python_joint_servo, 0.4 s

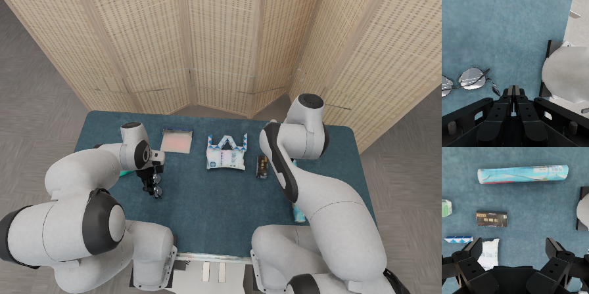R joints -1 -40 0 -154 0 113 46, 324 -254 296, -4 1 -100, -100 3 4, 85. L joints -5 -19 14 -164 3 119 41, 221 275 126, -45 -8 -89, -88 -13 46, 1. Camera -94 -18 1147, 47 0 -88, 3 -100 1
right.servo_j([-0.011, -0.692, -0.007, -2.695, 0.005, 1.966, 0.796])
right.gripper.move(0.085)
left.servo_j([-0.091, -0.330, 0.236, -2.869, 0.056, 2.070, 0.712])
left.gripper.move(0.001)

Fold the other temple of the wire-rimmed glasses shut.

left.servo_j([-0.082, -0.231, 0.244, -2.872, 0.076, 2.346, 0.718])
left.gripper.move(0.000)
